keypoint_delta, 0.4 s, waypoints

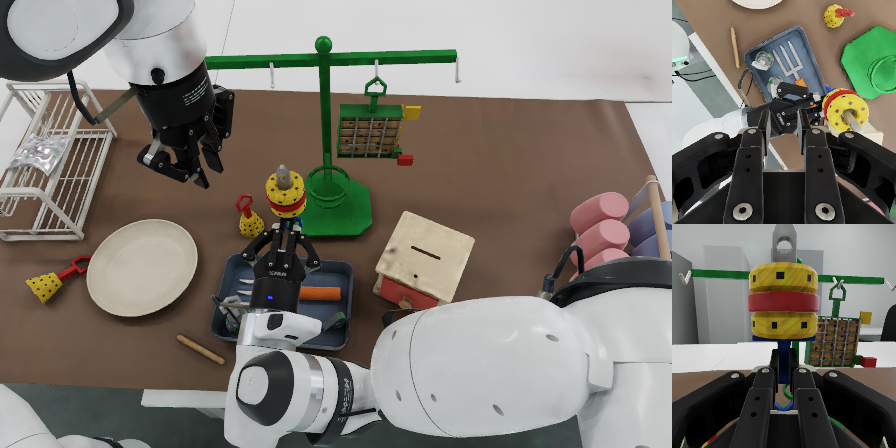R -82 624 397, 12 -17 98, 99 -1 -12, 12. L -164 439 348, 1 100 -1, 51 1 86, 26. Camera 856, 0 85 52, 100 0 0

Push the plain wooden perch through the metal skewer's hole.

R500500500513500499488500502 L433510456497502499492500491
